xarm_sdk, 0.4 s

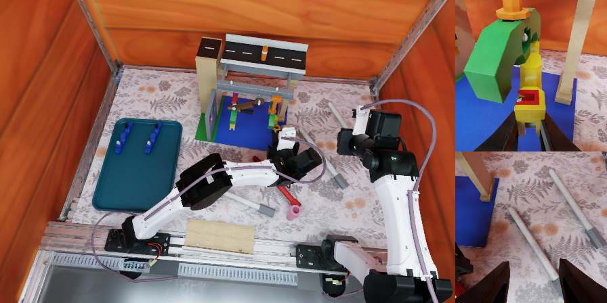R 308 -307 253, 70 1 -72, 0 -100 -1, 41. L 389 -124 117, 96 21 -20, 22 -98 1, 18. Camera -135 19 940, 47 2 -88, 8 -100 2
right.set_servo_cartesian([308.4, -306.5, 253.4, -179.6, -44.1, -0.2])
right.set_gripper_position(381)
left.set_servo_cartesian([388.7, -124.5, 117.3, 176.8, -78.5, 15.7])
left.set_gripper_position(167)

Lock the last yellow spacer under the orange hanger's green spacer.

right.set_servo_cartesian([308.7, -306.3, 253.6, -179.6, -44.1, -0.2])
right.set_gripper_position(392)
left.set_servo_cartesian([390.5, -123.0, 114.9, 180.7, -76.3, 11.9])
left.set_gripper_position(0)
